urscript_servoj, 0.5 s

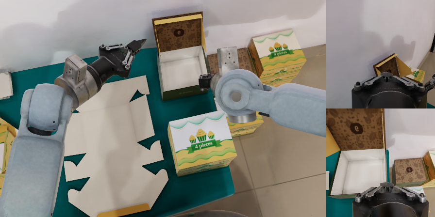R joints -15 46 -44 103 107 -18 65, 507 -154 415, 49 0 -87, -7 -100 -3, 2. L joints 41 -66 -8 -92 -16 24 37, 577 5 558, 55 -76 -34, -81 -58 0, 0. Camera 116 58 1401, 32 -7 -95, -21 -98 0
servoj([-0.2544, 0.8096, -0.7751, 1.7952, 1.8722, -0.3080, 1.1372]) # right
rq_move(250) # right
servoj([0.7213, -1.1448, -0.1469, -1.6011, -0.2861, 0.4150, 0.6396]) # left
rq_move(255) # left

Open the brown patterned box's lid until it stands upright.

rq_move(254) # right
servoj([0.7443, -1.1012, -0.1877, -1.6748, -0.3148, 0.4587, 0.6584]) # left
